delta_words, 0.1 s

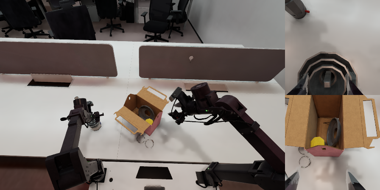R 160 518 337, -53 75 40, 61 0 79, 60. L -310 717 391, -10 90 41, 97 0 25, 50. Camera 817, 1 77 64, 100 -2 0

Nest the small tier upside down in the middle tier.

R right 0 close 1 L right 0 open 13
